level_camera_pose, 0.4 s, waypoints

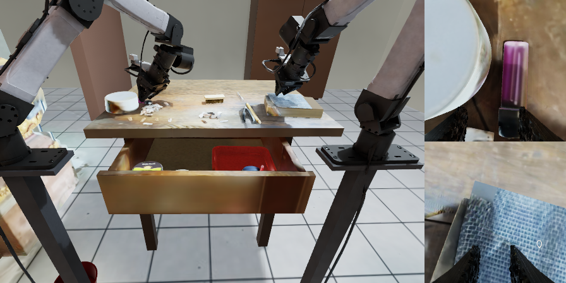R 243 226 743, -11 85 52, 98 1 19, 26. L -232 257 750, -53 83 16, 41 9 91, 40. Camera 286, 1 50 87, 100 -2 0
R561556436489585552598501519026 L442564437447583516541509591040

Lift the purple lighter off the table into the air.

L444566440452585522544501590040
